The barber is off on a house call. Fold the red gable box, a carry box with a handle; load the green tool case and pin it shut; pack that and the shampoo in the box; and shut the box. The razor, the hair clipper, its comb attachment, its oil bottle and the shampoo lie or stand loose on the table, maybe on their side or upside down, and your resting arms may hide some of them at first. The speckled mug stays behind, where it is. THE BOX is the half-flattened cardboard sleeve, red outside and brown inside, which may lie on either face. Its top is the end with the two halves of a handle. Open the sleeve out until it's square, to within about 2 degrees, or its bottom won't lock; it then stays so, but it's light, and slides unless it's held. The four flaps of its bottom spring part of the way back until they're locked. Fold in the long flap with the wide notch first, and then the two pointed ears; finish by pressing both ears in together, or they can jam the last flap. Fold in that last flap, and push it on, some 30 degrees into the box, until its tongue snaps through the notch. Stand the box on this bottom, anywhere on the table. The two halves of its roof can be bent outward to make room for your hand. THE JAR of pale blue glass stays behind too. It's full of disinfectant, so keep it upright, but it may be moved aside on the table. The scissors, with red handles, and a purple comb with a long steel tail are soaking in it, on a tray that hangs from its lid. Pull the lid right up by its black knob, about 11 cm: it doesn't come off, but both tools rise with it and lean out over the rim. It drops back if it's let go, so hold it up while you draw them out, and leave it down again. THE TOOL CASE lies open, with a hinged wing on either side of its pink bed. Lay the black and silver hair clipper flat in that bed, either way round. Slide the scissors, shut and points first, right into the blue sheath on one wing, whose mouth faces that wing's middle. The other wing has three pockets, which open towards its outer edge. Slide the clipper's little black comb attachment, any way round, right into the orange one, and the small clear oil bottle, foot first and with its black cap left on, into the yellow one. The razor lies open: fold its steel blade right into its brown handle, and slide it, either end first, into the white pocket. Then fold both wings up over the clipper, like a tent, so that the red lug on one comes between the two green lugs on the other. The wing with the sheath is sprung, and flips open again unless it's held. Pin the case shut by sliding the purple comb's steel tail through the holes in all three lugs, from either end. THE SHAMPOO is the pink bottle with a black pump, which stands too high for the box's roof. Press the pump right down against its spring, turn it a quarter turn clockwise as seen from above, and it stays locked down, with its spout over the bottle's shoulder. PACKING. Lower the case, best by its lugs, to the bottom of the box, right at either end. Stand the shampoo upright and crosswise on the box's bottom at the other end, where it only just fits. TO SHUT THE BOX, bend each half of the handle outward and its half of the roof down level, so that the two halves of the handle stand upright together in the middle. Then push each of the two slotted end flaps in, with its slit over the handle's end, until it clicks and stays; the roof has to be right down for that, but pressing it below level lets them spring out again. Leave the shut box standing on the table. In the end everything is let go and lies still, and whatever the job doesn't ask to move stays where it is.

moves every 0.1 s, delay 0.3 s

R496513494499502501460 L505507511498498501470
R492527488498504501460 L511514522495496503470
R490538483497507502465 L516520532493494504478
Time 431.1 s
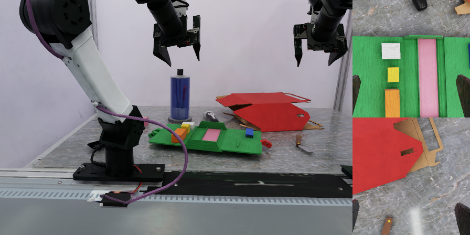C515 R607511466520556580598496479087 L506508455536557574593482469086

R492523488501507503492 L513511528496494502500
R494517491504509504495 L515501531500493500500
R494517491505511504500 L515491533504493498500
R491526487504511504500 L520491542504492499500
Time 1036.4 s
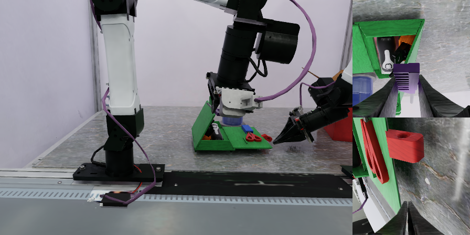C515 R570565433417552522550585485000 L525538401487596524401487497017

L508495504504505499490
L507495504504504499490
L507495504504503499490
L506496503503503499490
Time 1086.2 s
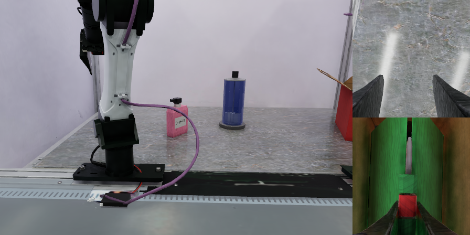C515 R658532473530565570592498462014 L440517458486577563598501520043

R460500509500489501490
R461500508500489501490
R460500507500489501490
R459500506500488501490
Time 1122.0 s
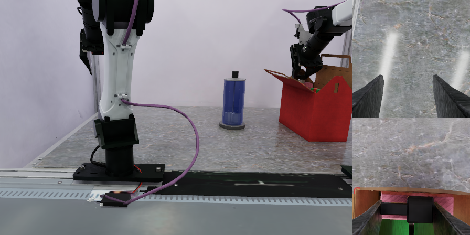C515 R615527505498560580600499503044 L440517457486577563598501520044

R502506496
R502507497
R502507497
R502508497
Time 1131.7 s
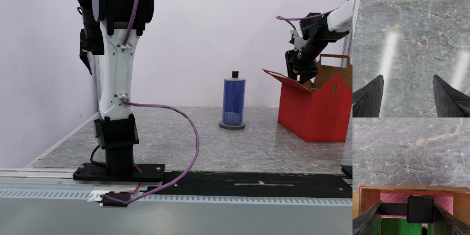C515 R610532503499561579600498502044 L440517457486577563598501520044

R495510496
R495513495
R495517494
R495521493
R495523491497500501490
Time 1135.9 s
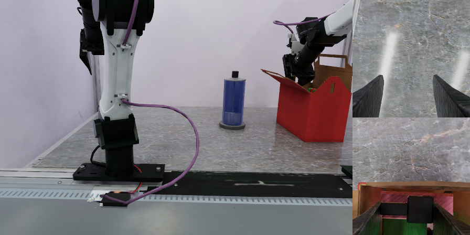C515 R608535503499562579600499502044 L440517457486577563598501520044

R499493505503500500490
R499493505503500500490
R499493505503500500490
R500493505503501500490
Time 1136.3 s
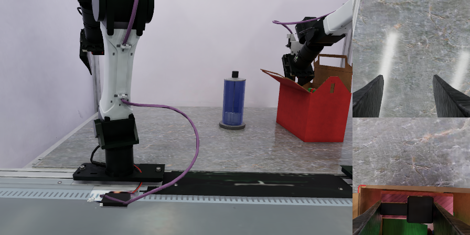C515 R608535503499563578600499502044 L440517457486577563598501520044

R500493505503501500490
R501494505503501500490
R501494505503501500490
R502494505503501500490
R502494505503501500490
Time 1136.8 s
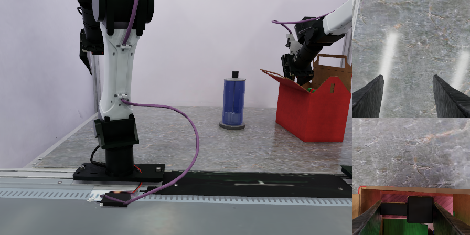C515 R607535503499563578600499503044 L440517457486577563598501520044

R502495504503501500490
R502495504503501500490
R502495504
R501495503
R502497502
R502497502
R502497502
R502497502
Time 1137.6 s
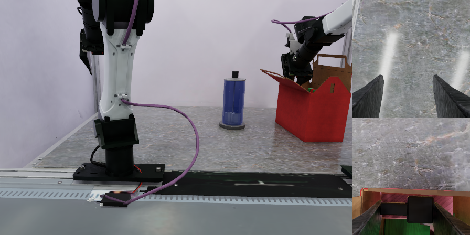C515 R607535504499562578600499502044 L440517457486577563598501520044

R502497502
R502496501
R502494500
R502493500
R502491499
R502491499
R502492499
R501492499
R499492499
R498492499
R497492499
R497492499
R497493499
R497493499
R497493499
R497493499
R497493499
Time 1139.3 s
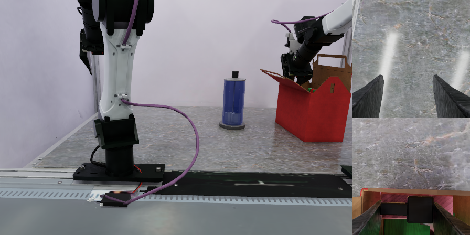C515 R607535504499562579600499502044 L440517457486577563598501520044

R497493499
R497493499
R497493499
R498494499
R498494499
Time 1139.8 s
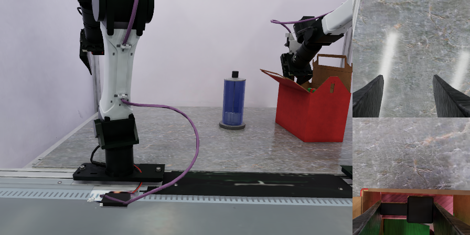C515 R607535504500562579600498501044 L440517457486577563598501520044

R499495499
R501497499
R502499499
R503501499
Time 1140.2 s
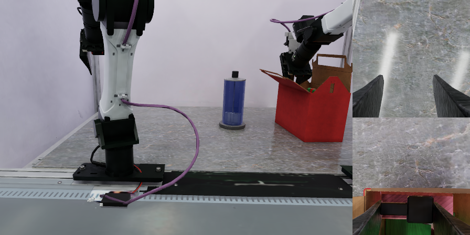C515 R606534504500561579600498502044 L440517457486577563598501520044

R503501499
R503502499
R503502499
R503502499
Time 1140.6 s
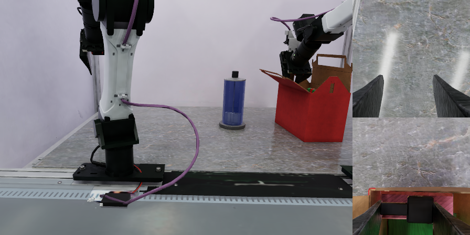C515 R606533504499560580600499502044 L440517457486577563598501520044

R503501499
R502502499
R502502499
R501501499
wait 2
R500503499
R500505499
R500507499
R500508499
R501508499
R501508499
R500508499499500500514
R500508499499500500505
R500508499
R500510498
R500512496
R501513495496500499500
R501514495496500499500
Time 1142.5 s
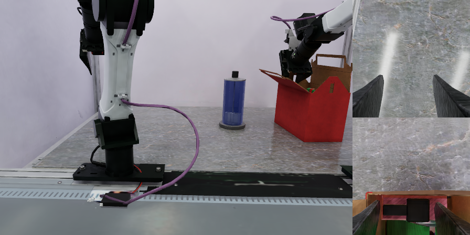C515 R606531505499558581600499502049 L440517457486577563598501520044

R501512495496500499500
R501510496497500499500
R500507498
R501507498
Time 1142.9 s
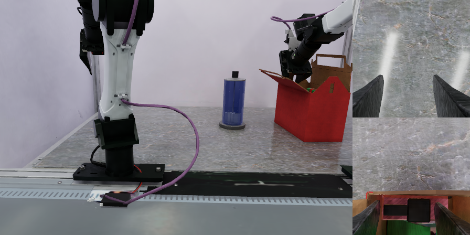C515 R606533504499559581600499502048 L440517457486577563598501520044

R501506498
R501506498
R500505499
R500504499
R499504499
R500504499
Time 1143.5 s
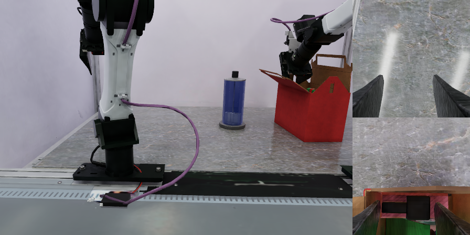C515 R606533504500560580600498502048 L440517457486577563598501520044

R500504499
R500504499
R500504499
R499504499
R500503499
R500503499
R500502499
R499502499
R499502499
R500502499
hold
hold
R499502499
R499502499
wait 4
R501495499
R501490498
R502484497
R501477497
R502458494502500501493
R503440491504500501493
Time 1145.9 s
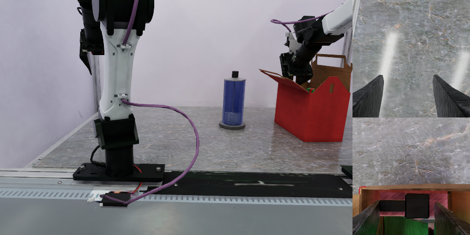C515 R607535503500562579600498501048 L440517457486577563598501520044

R504423487506500501494
R504425493510501501500
R505419489512501501500
R507423482511501501500
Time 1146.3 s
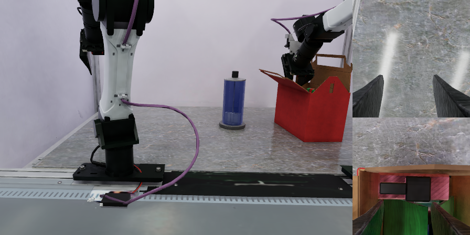C515 R607533499499569573600499503041 L440517457486577563598501520044

R508422475509501501500
R507431482510501501500
R508430478510502500500
R510433474508502498500
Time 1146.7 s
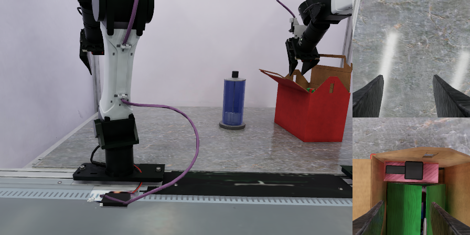C515 R607520494498568574600499503041 L440517457486577563598501520044

R516441466502502494500
R522445460498502491500
R521455467499503491500
R525466463495503488500
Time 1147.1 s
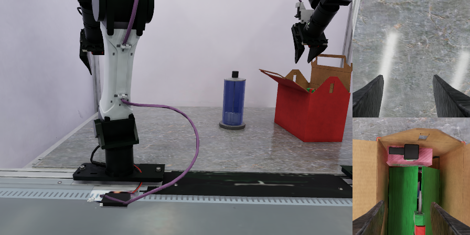C515 R608509487498568573600499504041 L440517457486577563598501520044

R528472461492504486500
R531473457490504484500
R531474460491503484500
R528480465492503485500
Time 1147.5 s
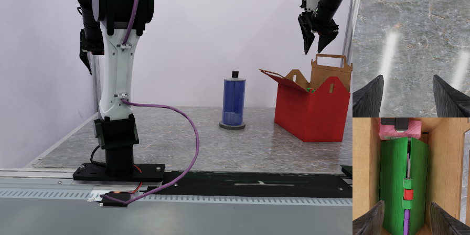C515 R611502477502575566600493505041 L440517457486577563598501520044

R525488471495503488500
R522489478499503491500
R519489483503503494500
R518488485505503495500
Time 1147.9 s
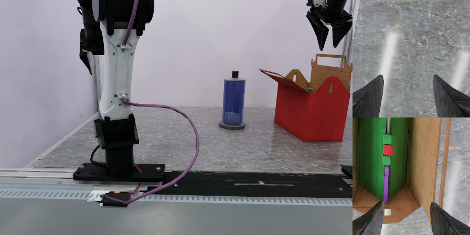C515 R618499464512584553598482507041 L440517457486577563598501520044

R517486486506503495500
R515484489507503496500
R514485491507503496500
R515486492507503496500
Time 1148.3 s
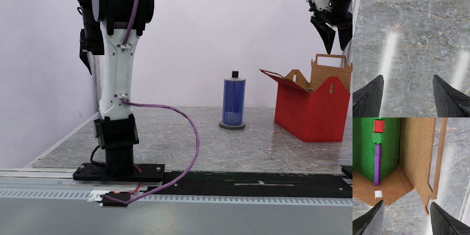C515 R620501460514586549597479508041 L440517457486577563598501520044

R515486492507503496500
R513485494508503496500
R512484496508503497500
R510483499508503497500
